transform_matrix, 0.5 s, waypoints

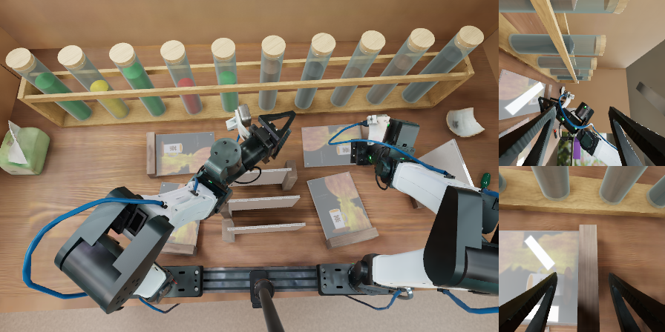R 360 -318 42, 58 -9 -81, 1 -99 11, 71. L 343 -64 217, 62 -78 -2, 2 -1 100, 72. Camera 62 27 786, 31 -1 -95, -2 -100 0
right matrix: 0.811 0.012 0.585 0.360 0.077 -0.993 -0.086 -0.318 0.580 0.115 -0.807 0.042; gripper: 0.071
left matrix: 0.781 0.023 0.624 0.343 0.624 -0.009 -0.781 -0.064 -0.012 1.000 -0.021 0.217; gripper: 0.072

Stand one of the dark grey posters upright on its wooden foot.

right matrix: 0.799 0.007 0.602 0.373 0.075 -0.993 -0.087 -0.321 0.597 0.114 -0.794 0.045; gripper: 0.068
left matrix: 0.781 0.023 0.624 0.343 0.624 -0.010 -0.781 -0.064 -0.012 1.000 -0.022 0.217
